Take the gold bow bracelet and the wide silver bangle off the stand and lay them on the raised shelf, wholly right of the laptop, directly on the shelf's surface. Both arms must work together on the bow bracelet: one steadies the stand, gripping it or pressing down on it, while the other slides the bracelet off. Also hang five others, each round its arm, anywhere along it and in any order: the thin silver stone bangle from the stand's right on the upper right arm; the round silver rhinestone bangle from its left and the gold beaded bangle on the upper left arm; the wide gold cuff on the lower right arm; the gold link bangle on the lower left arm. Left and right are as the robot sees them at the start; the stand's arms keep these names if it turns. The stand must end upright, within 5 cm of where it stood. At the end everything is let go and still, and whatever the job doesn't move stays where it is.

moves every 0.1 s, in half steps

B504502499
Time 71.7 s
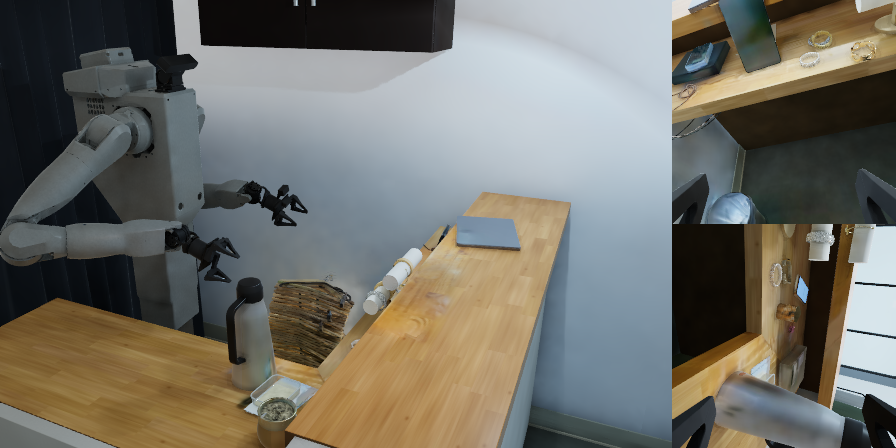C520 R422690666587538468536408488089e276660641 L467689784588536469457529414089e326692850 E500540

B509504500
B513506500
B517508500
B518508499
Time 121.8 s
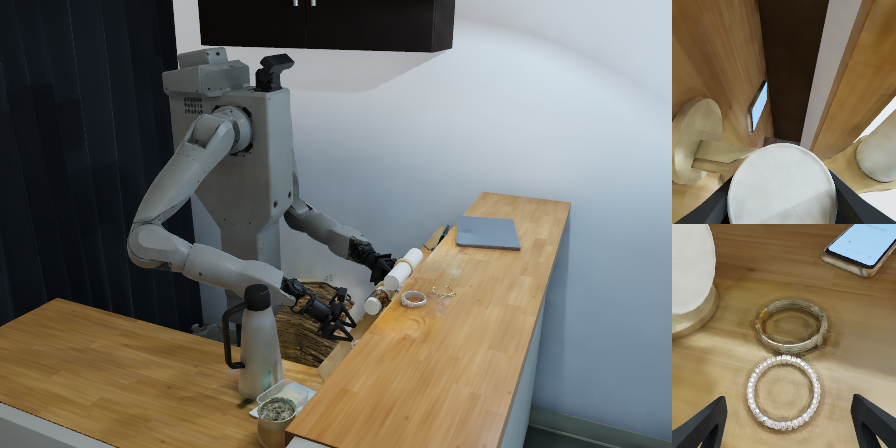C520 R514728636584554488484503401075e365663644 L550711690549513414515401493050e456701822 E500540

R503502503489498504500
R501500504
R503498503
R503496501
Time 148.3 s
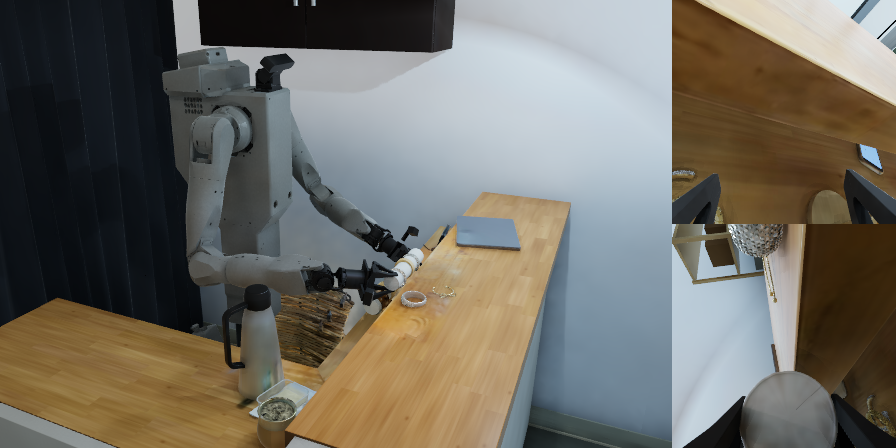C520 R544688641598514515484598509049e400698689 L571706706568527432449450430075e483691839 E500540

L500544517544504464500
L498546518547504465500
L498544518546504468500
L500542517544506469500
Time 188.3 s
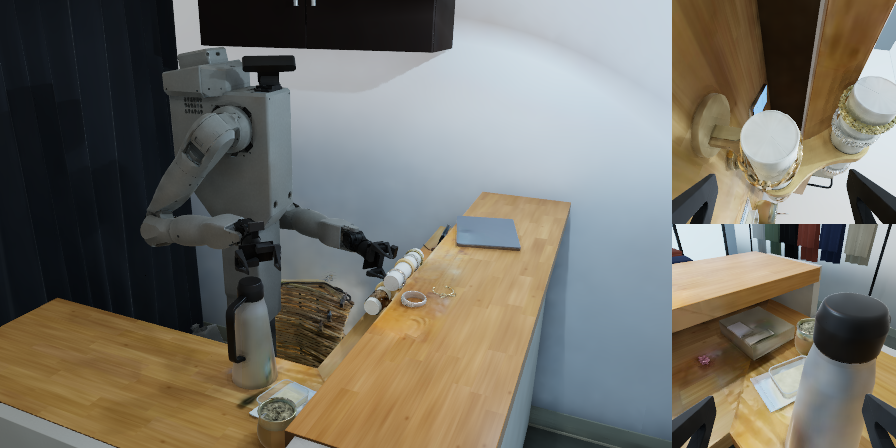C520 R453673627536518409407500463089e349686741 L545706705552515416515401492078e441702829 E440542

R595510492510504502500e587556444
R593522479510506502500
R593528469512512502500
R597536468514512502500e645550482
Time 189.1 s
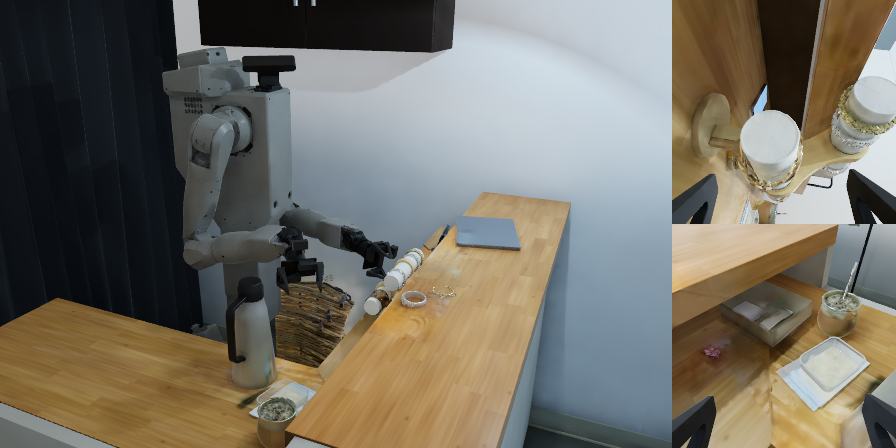C520 R481686616523534409403500476089e388701731 L545706705552515416515401492078e441702829 E440542

R572572433522522502500e654510488
R555578426522524502500e645502484
R541580426522524502500e629496481
R533580428522522502500e616492477
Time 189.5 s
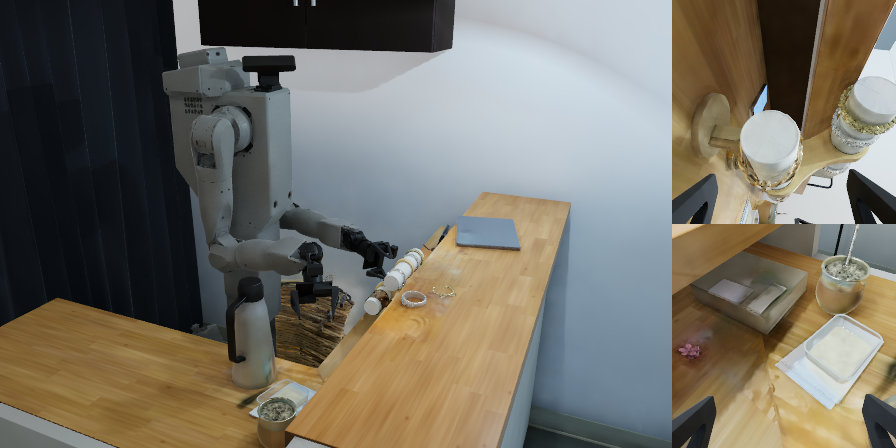C520 R488700603508546411400500491089e410701728 L545706705552515416515401492078e441702829 E440542

R525576435520520499500
R520570443518516499500
R513568447514514498500
R501570445512514500500
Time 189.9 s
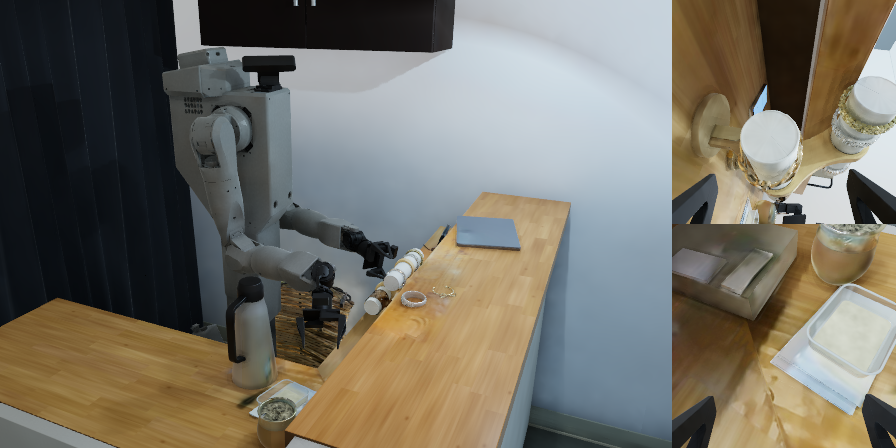C520 R490716592498557418400500503089e425699722 L545706705552515416515401492078e441702829 E440542

R494566450510512500500e551488476
R492556454508510499500e546488479
R499538467506506499500
R509530481506502499500
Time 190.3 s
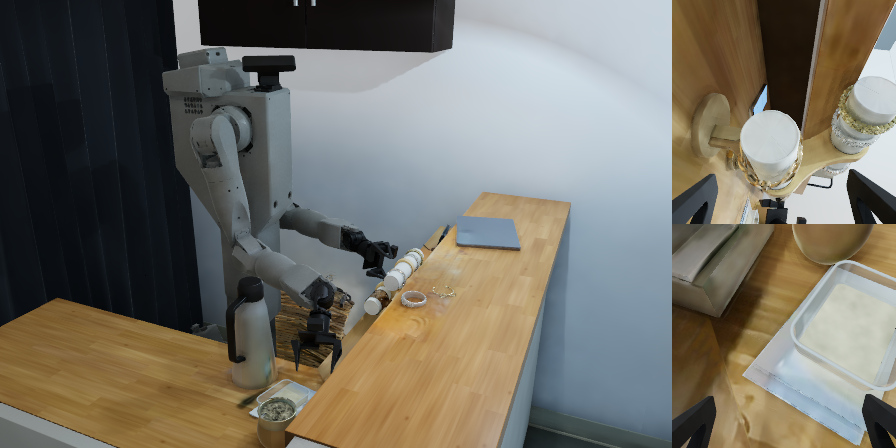C520 R487727584492562422400499510089e431698717 L545706705552515416515401492078e441702829 E440542

R506514489
R503502494
R501496496
R503496496
R502496498
R502496498
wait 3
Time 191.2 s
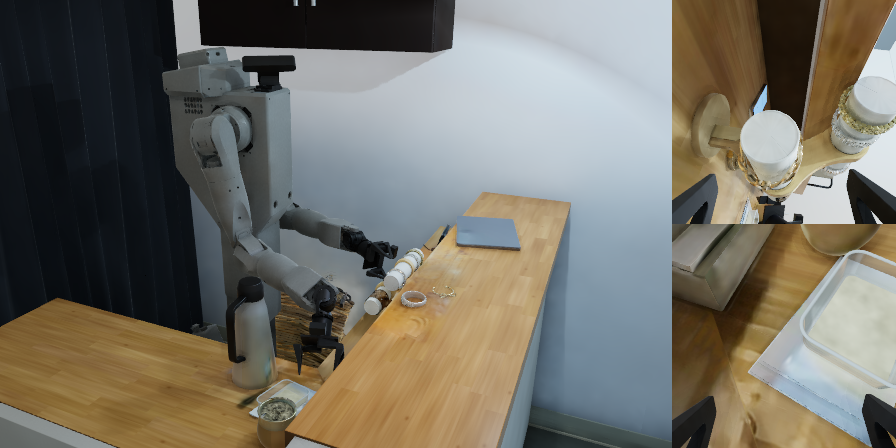C520 R487729583492563422400499510089e433697716 L545706705552515416515401492078e441702829 E440542

hold
R499502496500500500460
R498506489498502500460
R494508485498502500460
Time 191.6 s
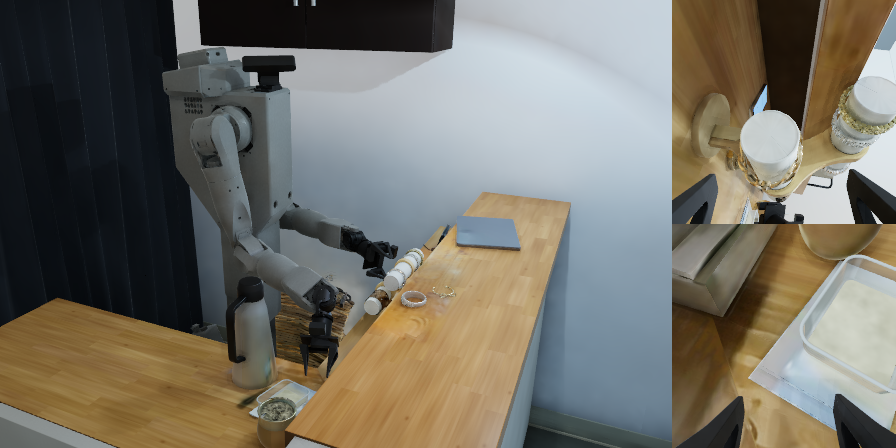C520 R487729582492562422401500510046e433697716 L545706705552515416515401492078e441702829 E440542

R494510487500500500476
R494510487502500500492e514496498
R494510487e516494499
R498510489
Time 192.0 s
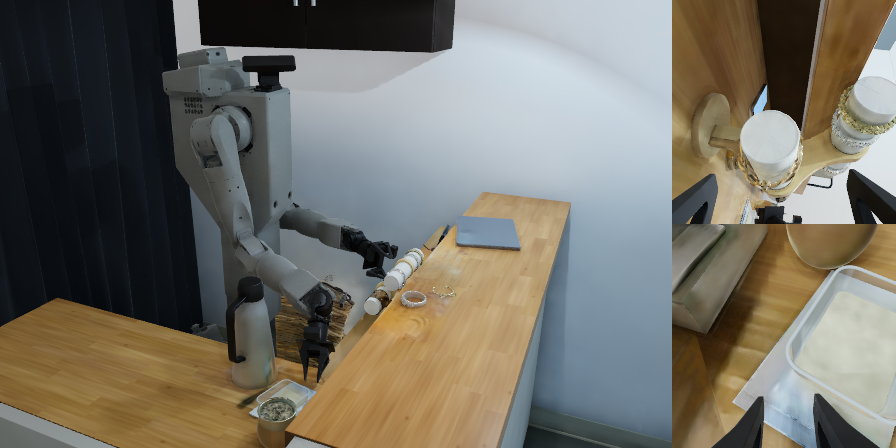C520 R485730578491561422401500512030e434697714 L545706705552515416515401492078e441702829 E440542

R505512495
R499514492502500502500
R497512491
R498508489
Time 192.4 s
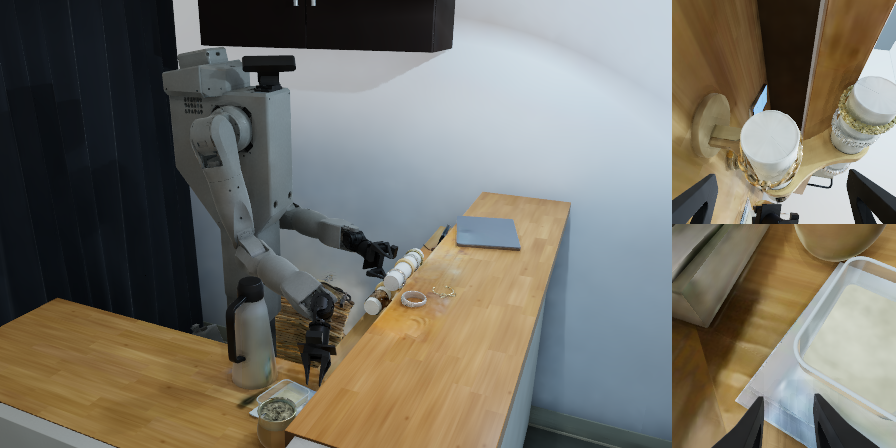C520 R486732577491562422401499511030e435696713 L545706705552515416515401492078e441702829 E440542

R500508490
R499514492e511496498
R497516491e511496498
R499516494
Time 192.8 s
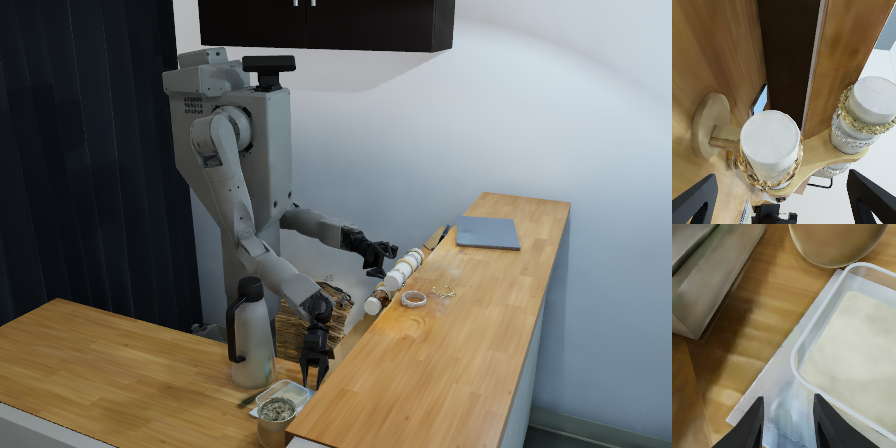C520 R484734574490562422401499512030e436696711 L545706705552515416515401492078e441702829 E440542

R503516496
R500518498
R502516500
R502516500
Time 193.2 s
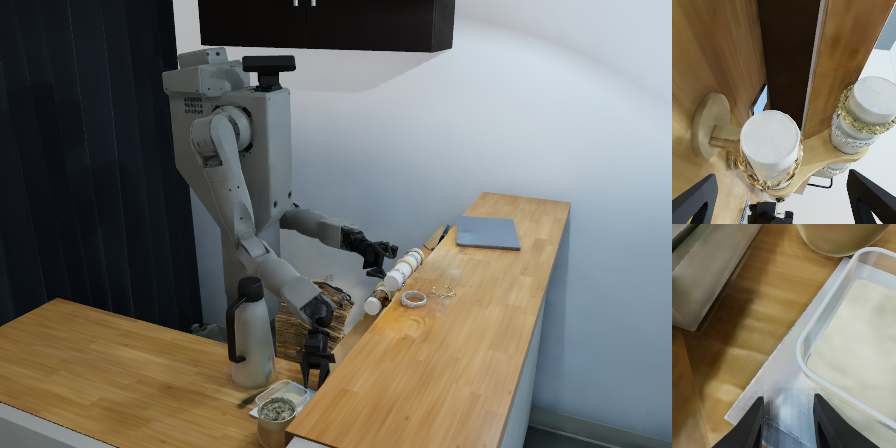C520 R485737574491562422401499512030e436696711 L545706705552515416515401492078e441702829 E440542

R500518502
R500520502
R499524504
R501528504
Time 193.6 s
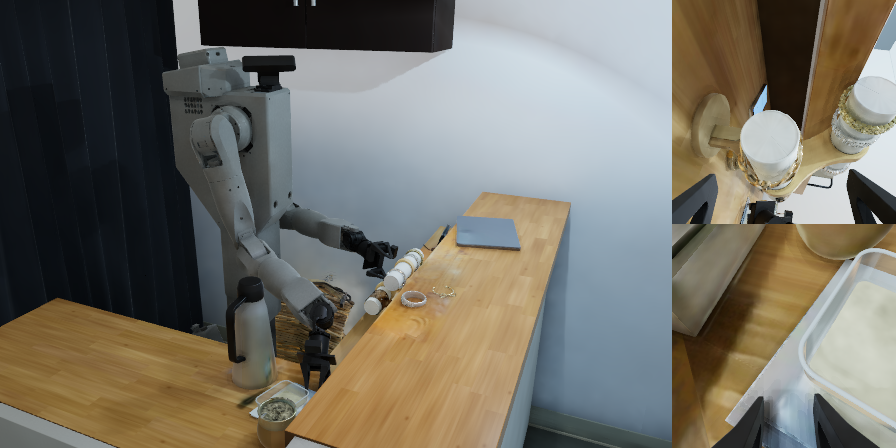C520 R485737573491560421401501512030e436696710 L545706705552515416515401492078e441702829 E440542

R500500500500500500500
R500500500
hold
R500506502
R499506504
R497510504
R499512504
R500512502
R500514502
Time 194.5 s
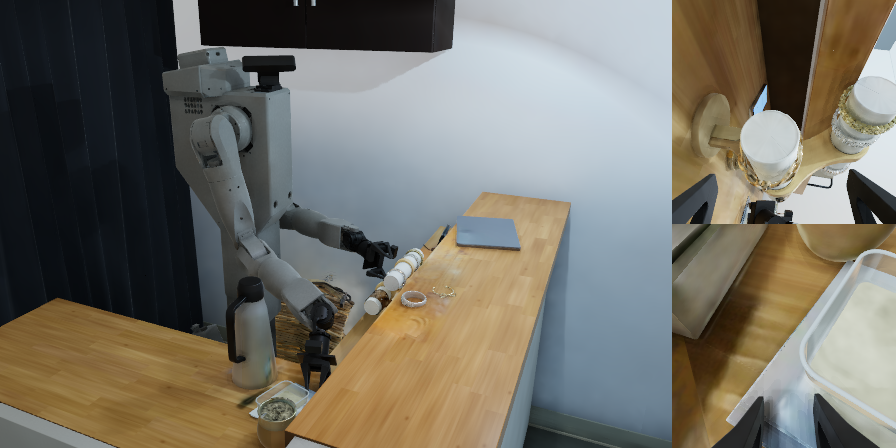C520 R486737573491560421401501512030e436696710 L545706705552515416515401492078e441702829 E440542

R500516502
R499516504
R499518504
R497518508
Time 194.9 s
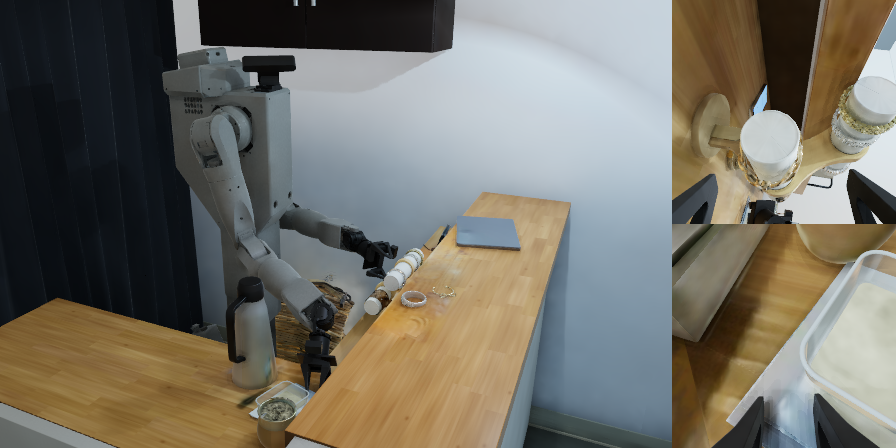C520 R486737572491560420401501512030e436696709 L545706705552515416515401492078e441702829 E440542

R496520511
R493520515502496500500
R489520516
R484522520502496502500
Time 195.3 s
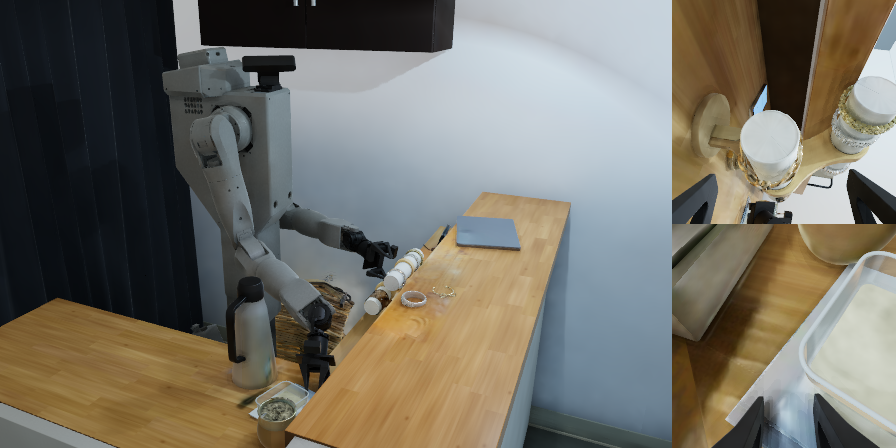C520 R485737572493559419401502510030e435696710 L545706705552515416515401492078e441702829 E440542

R484522524
R485524526504496503500
R487526528506494503500
R485524528506494503500
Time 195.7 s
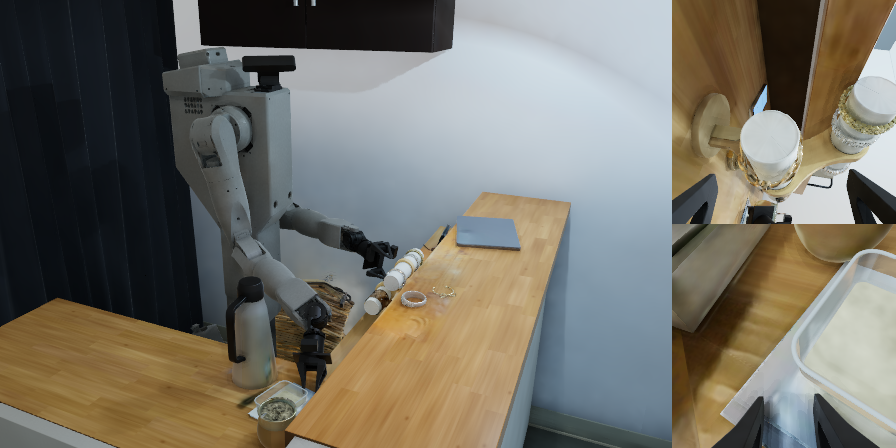C520 R483737575496558419400502507030e431698712 L545706705552515416515401492078e441702829 E440542

R485528528506494503500e465512512
R490532525504496503500e468510507
R484532522505498505500
R486532524508496503500
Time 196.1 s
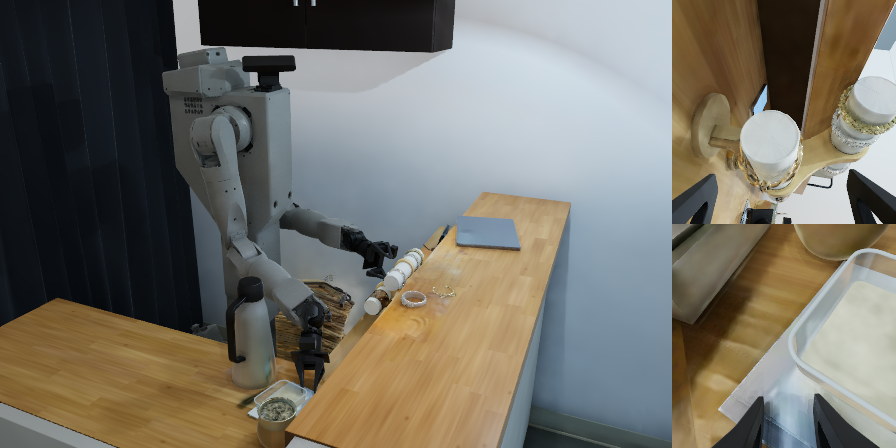C520 R482737576498557418400503505030e427699713 L545706705552515416515401492078e441702829 E440542

R487532526508496503500
R485532526506498503500
R490532525505498505500
R492532521507498505500e483504505
